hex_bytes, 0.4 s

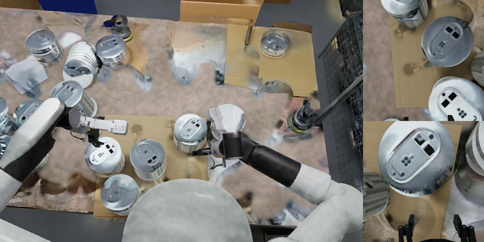R 113 1091 336, -24 95 21, 97 21 14, 68. L -266 996 380, 21 96 18, -9 21 -97, 69. Camera 1204, 2 92 40, 100 -2 0

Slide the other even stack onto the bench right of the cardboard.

98790A68E7EC8EA80D00781DA5879978278A7A801F
